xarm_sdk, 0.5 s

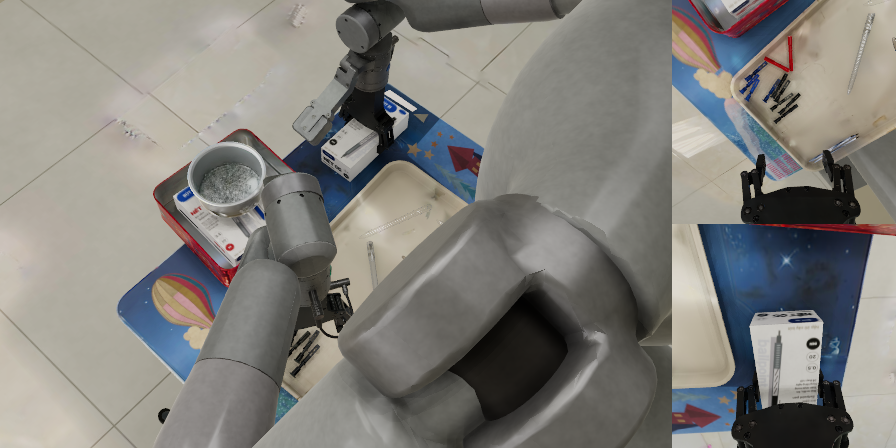R 433 -205 29, 0 0 -100, 100 3 0, 62. L 229 135 138, 0 0 -100, -53 -85 0, 70. Camera -33 368 1003, 34 -37 -86, -73 -68 0
right.set_servo_cartesian([432.9, -205.1, 28.8, -179.9, 0.0, 91.9])
right.set_gripper_position(750)
left.set_servo_cartesian([229.5, 135.1, 137.9, -179.9, -0.2, -32.0])
left.set_gripper_position(850)

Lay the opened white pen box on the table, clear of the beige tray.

right.set_servo_cartesian([433.9, -204.4, 29.3, -180.0, 0.0, 92.0])
right.set_gripper_position(668)
left.set_servo_cartesian([229.3, 135.0, 137.8, -179.9, -0.2, -32.0])
